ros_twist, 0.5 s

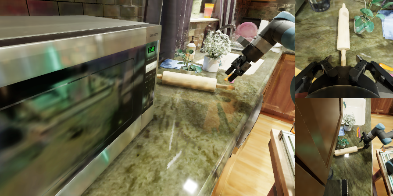R 367 -226 86, 49 9 -87, 19 -98 0, 85. Camera 376 645 350, 36 -81 -46, -90 -44 7

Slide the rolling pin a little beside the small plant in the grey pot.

twist: {linear: {x: 0.009, y: 0.002, z: -0.026}, angular: {x: 0.00, y: 0.00, z: 0.00}}
gripper: {position: 0.045}
